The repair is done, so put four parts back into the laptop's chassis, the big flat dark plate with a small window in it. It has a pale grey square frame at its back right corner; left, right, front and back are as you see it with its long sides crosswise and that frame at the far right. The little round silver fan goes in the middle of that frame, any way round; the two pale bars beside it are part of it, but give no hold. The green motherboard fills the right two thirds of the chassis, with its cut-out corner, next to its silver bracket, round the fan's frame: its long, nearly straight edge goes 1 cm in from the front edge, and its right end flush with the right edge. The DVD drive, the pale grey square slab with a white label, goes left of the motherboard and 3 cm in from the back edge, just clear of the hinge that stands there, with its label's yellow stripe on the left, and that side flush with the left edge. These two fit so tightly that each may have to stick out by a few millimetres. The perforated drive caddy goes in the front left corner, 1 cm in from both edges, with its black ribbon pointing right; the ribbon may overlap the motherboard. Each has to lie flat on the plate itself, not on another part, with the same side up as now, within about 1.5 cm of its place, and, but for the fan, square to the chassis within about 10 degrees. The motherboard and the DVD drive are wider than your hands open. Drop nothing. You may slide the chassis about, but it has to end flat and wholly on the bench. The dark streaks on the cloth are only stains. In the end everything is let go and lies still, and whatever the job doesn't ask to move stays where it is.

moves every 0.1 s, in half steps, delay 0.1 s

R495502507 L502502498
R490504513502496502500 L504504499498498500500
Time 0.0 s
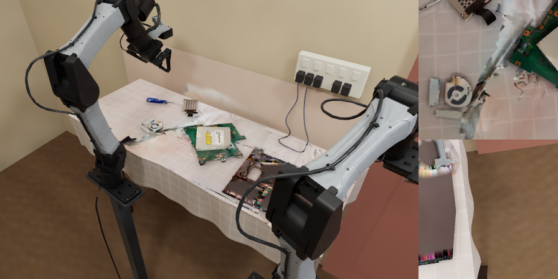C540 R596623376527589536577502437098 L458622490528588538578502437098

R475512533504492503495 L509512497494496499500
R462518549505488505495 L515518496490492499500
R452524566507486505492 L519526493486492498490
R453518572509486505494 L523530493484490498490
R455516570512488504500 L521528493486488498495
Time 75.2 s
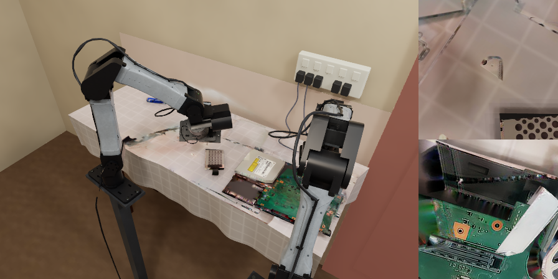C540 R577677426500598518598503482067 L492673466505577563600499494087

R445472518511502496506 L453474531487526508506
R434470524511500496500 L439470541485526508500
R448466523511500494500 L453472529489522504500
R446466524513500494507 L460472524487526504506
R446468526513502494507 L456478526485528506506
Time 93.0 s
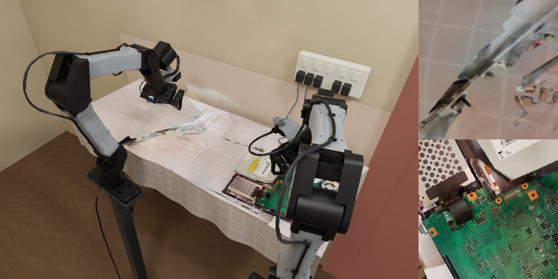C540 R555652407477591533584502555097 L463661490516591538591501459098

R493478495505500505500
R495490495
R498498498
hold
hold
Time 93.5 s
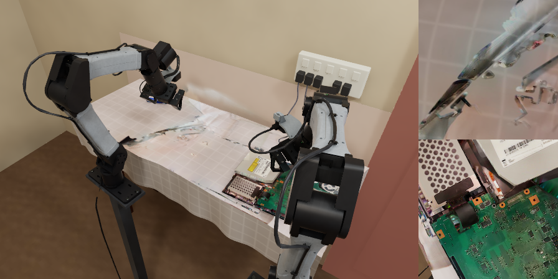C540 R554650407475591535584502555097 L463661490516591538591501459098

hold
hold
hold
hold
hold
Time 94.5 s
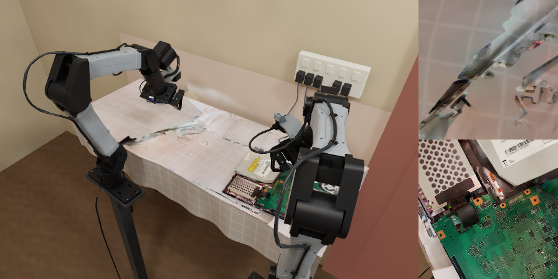C540 R554650407475590535584502555097 L463661490516591538591501459098

done
